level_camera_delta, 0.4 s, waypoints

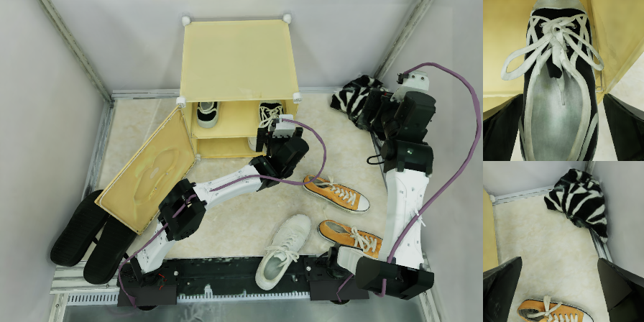R 386 622 485, 21 37 91, 97 1 -23, 85. L 113 797 522, -2 23 97, 100 1 2, 85. Camera 996, 0 88 47, 100 0 0

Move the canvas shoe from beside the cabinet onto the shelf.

R500500500500500500501 L501509422498500502501
